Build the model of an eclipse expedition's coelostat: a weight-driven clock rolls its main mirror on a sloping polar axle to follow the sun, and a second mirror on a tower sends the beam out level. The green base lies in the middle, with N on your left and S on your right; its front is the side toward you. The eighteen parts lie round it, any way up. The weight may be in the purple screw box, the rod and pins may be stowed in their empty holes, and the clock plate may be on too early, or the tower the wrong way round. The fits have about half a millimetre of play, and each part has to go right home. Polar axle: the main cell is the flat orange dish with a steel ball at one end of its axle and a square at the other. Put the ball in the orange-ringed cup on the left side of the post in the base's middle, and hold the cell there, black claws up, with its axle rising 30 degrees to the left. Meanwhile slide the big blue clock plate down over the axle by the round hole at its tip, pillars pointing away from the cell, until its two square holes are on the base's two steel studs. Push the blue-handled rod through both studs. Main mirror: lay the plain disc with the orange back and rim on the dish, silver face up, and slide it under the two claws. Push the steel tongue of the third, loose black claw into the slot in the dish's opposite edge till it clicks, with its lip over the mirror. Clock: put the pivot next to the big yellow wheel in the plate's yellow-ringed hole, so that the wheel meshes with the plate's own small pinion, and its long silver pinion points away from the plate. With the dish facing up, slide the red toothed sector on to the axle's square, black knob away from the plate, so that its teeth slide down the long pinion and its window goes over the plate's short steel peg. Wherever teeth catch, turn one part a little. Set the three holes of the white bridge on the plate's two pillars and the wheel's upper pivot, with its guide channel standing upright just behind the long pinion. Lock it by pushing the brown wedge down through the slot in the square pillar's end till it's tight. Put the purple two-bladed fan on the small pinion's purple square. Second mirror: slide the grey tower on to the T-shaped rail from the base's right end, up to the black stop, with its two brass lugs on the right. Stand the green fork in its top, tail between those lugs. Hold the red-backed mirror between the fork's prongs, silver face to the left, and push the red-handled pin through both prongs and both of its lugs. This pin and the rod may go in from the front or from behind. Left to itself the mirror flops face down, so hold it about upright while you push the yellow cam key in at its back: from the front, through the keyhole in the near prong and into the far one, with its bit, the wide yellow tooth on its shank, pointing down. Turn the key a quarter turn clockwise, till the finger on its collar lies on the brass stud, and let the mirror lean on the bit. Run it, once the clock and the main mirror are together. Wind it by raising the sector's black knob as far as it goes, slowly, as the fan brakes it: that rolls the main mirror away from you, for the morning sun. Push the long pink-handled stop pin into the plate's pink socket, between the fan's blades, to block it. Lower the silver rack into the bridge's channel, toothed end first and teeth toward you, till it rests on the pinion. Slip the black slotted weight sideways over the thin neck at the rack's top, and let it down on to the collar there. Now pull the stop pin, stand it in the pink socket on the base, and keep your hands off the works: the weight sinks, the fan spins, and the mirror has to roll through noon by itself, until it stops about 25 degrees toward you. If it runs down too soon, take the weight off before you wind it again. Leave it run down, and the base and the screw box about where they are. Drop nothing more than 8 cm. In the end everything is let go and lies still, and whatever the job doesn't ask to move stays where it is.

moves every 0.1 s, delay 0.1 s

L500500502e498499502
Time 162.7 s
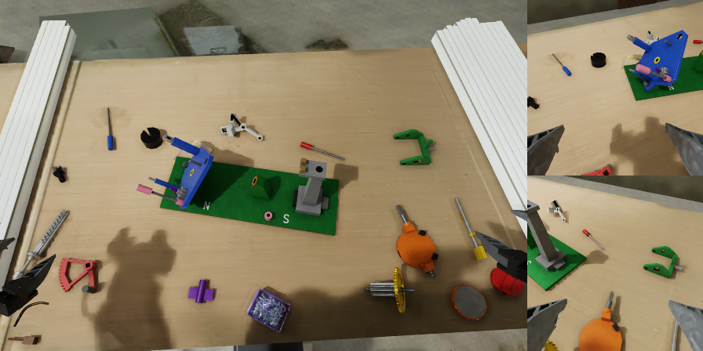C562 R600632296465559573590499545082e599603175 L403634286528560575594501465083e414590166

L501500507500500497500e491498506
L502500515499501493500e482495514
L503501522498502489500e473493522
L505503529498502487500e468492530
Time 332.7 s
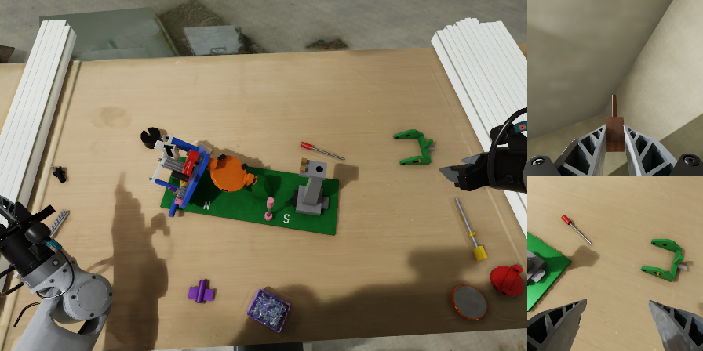C562 R589633324479582553593500538050e599533229 L381617311451438562533553579013e405630197

L564463543498522548490e460458539
L565475536498520549490e465453540
L561487528498519549490e472449538
L554498520497519549490e478446535
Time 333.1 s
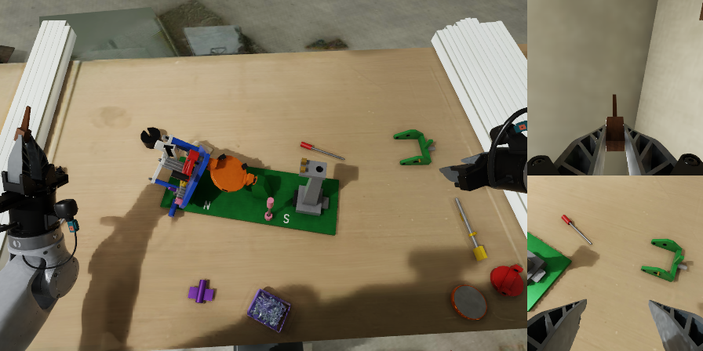C562 R589633324479582553593500538050e599533229 L408604326520429568511571570013e390613212

L543508514496517549490e485444532
L530516510496515548490e491444530
L516522507496514547490e496444528
L502522504495512546490e502448522
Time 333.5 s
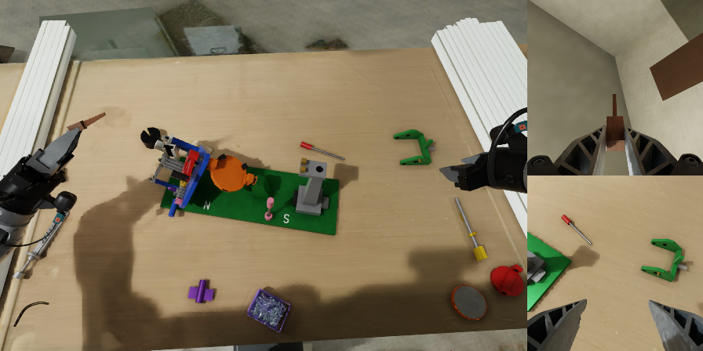C562 R589633324479582553593500538050e599533229 L425609331574467559478570568013e384591225

L488519504496509543490e506451517
L477514502496507541490e509452515
L471510501495505537490e512455512
L466504500496503534490e513459509
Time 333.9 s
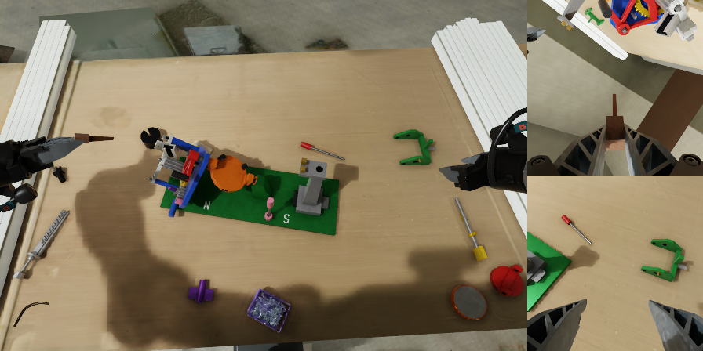C562 R589633324479582553593500538050e599533229 L420617332585520548449552568013e387572232

L465500500497502530490e513465507
L467497500497501525490e512472505
L472495499497500520490e511478504
L478494499498500514490e508484502
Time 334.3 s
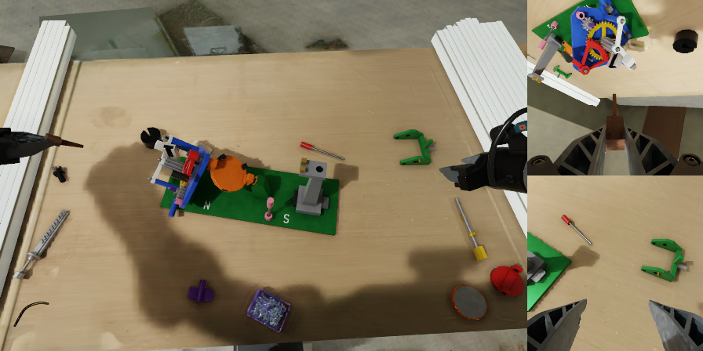C562 R589633324479582553593500538050e599533229 L407618331572554543435532569013e391559235

L486496499499500508490e505491501
L494499500500500503490e502496500
L498500499
L498500500
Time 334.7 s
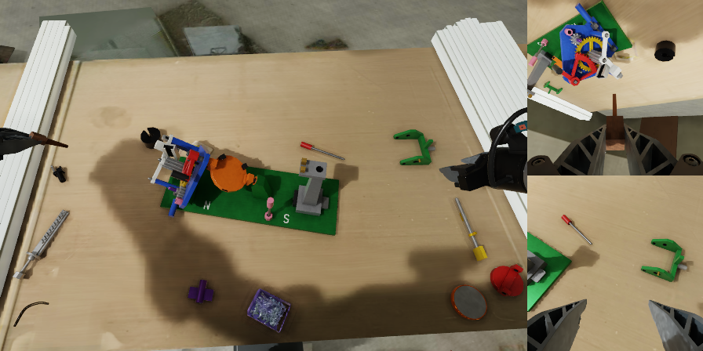C562 R589633324479582553593500538050e599533229 L403617331567561543432526569013e393555235

hold
hold
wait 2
L499500501499500502490e502497502
L499500503498502508490e507490508
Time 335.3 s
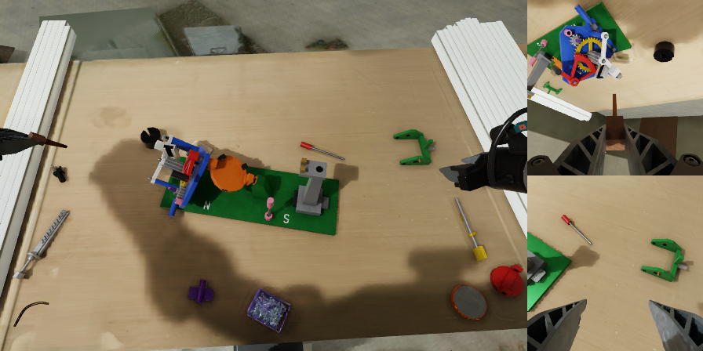C562 R589633324479582553593500538050e599533229 L403617331566562543432526568013e394555236

L499501508497506516490e514482517
L501502514496510523490e522477527
L507505520496514529490e530475536
L516508526495519531490e539476544
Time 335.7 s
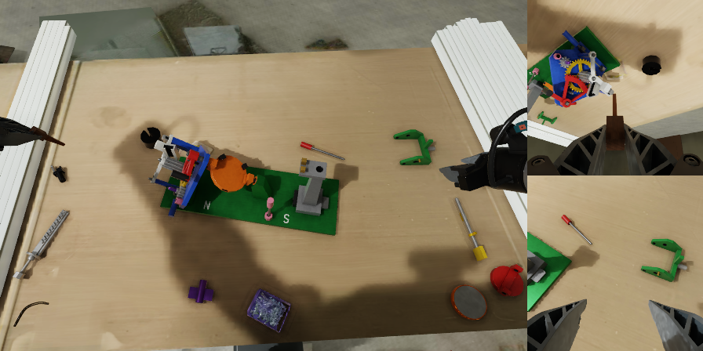C562 R589633324479582553593500538050e599533229 L402617335552578534434512574013e401548244

L528512531494523532490e546482552
L540520534493526531490e552490556
L554528534493529529490e556499556
L563536531493531526490e558508553
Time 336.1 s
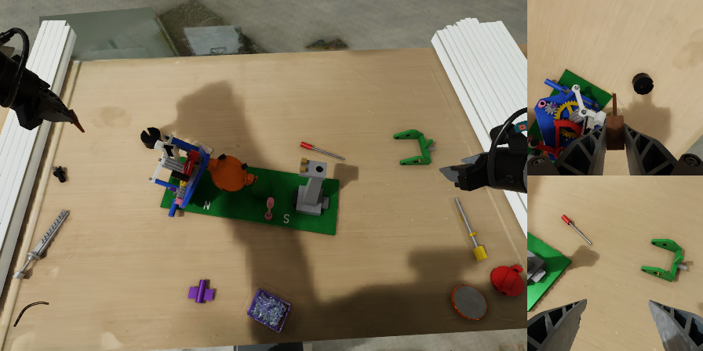C562 R589633324479582553593500538050e599533229 L414623347521597515461494592013e419542263

L570541525493531521490e557515547
L570544518493528516490e552520539
L564541510494524512490e544521530
L551534504496519508490e534517520
